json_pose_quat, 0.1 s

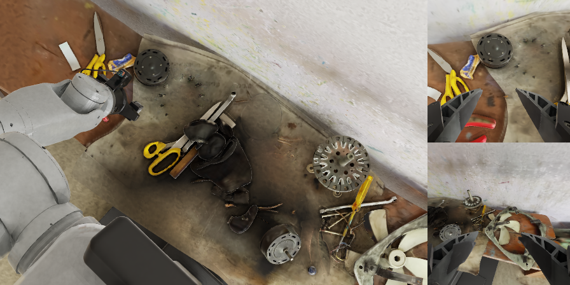R 241 -406 255, 74 31 -60, 37 -93 -3, 79. L 253 397 60, 39 8 -91, 7 -100 -6, 64. Camera 114 -28 1313, 16 15 -98, 68 -73 0
{"right": {"position": [0.241, -0.406, 0.255], "rotation": [0.097, -0.880, -0.162, -0.436], "gripper": 0.079}, "left": {"position": [0.253, 0.397, 0.060], "rotation": [0.038, -0.978, -0.027, -0.203], "gripper": 0.064}}

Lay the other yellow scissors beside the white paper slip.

{"left": {"position": [0.207, 0.276, 0.053], "rotation": [-0.016, -0.973, 0.086, -0.212]}}
